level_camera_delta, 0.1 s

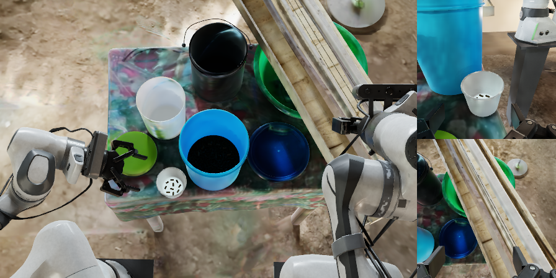R 338 1079 416, -1 88 48, 100 1 0, 88. L -180 1384 377, 89 42 -15, -16 0 -99, 88. Camera 1471, 0 94 33, 100 0 0

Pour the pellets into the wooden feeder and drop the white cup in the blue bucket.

L519514496500500500500
